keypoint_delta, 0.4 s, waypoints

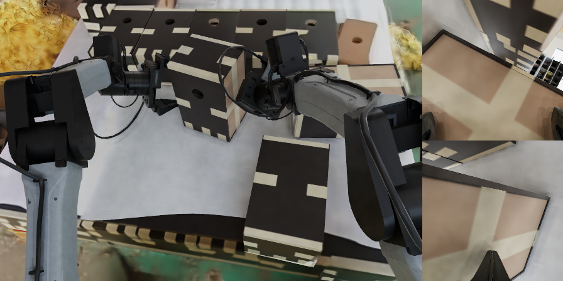R 9 556 507, -54 67 51, 74 67 -10, 0. L -138 557 580, 86 41 29, 24 -84 49, 91. Camera 659, -9 81 58, 99 11 0

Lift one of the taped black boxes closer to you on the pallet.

R477488497486492494485493496 L524495493507493482512487490
